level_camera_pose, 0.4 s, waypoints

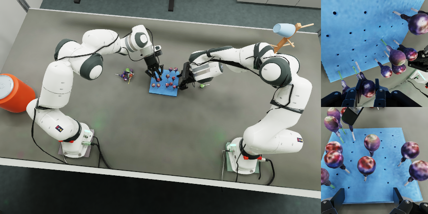R 135 1185 620, -66 74 11, 16 -1 99, 84. L 7 1120 604, 39 63 -67, 88 -46 7, 26. Camera 1206, 2 94 34, 100 -2 0
R534796405434574511516499599084 L502780401539563433588454507026

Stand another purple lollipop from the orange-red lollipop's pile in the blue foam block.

R534801405434575510515500599085 L501781400538563432589454507000
